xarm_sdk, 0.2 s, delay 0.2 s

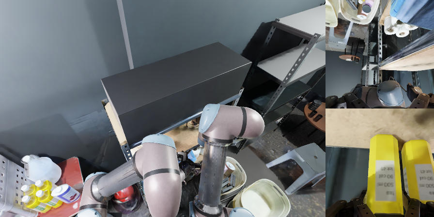R 704 -112 125, 77 54 -34, -57 82 0, 69. L 349 -191 82, 69 -65 -31, 69 73 0, 87. Camera -80 -4 989, 66 1 -75, -1 -100 -2
right.set_servo_cartesian([703.8, -111.7, 125.2, 179.4, 70.1, -145.8])
right.set_gripper_position(667)
left.set_servo_cartesian([349.3, -190.8, 82.1, 179.8, 71.8, 136.5])
left.set_gripper_position(844)

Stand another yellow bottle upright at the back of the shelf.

right.set_servo_cartesian([686.9, -123.1, 126.6, 179.1, 70.0, -146.0])
right.set_gripper_position(660)
left.set_servo_cartesian([349.3, -190.6, 82.2, 179.8, 71.8, 136.5])
left.set_gripper_position(848)
